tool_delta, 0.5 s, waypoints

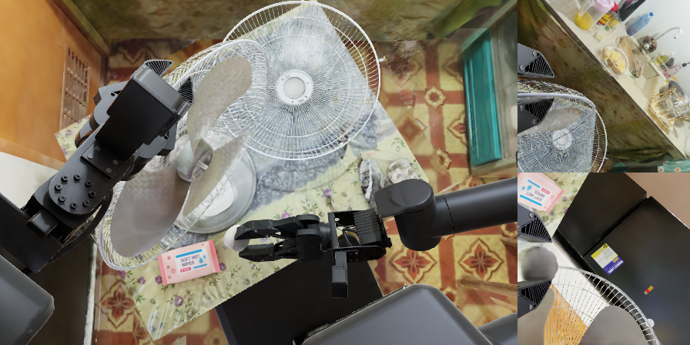R -35 811 -4, -99 15 -8, -16 -72 67, 44. L -109 494 201, 26 61 75, 73 38 -57, 26. Camera 1047, 0 99 16, 100 0 0

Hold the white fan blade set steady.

R501392588522465574456 L500501500499499500474
